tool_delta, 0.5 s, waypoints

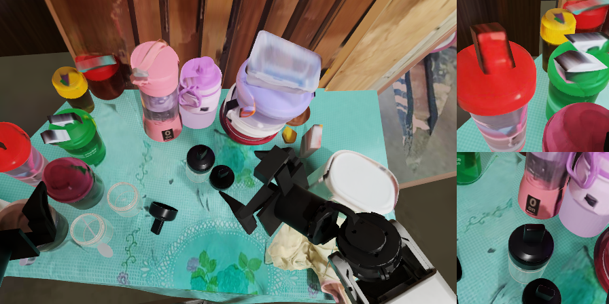R 97 441 136, -60 56 57, 65 -9 76, 89. L -256 455 95, -14 40 91, 99 0 16, 89. Camera 646, 15 92 37, 99 -16 0

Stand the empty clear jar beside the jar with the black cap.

R512428568544482466500 L500500500
